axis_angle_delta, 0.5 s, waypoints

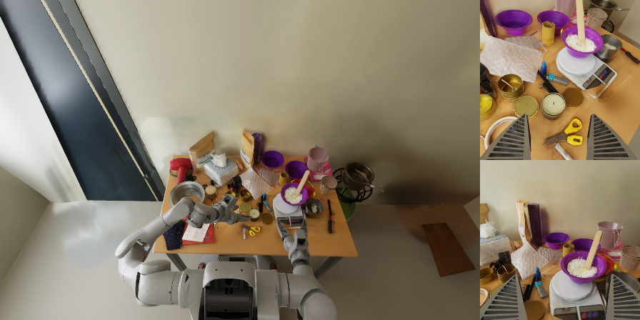R 355 -263 237, 93 0 -37, 0 -100 0, 119. L 416 -30 186, 40 -52 -75, -69 -71 13, 85. Camera -124 -30 1293, 63 2 -78, 2 -100 0

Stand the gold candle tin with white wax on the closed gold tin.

left position: 5.9 -3.3 -6.0; rotation: 0.82 0.37 -0.43 29.8; gripper: 8.6
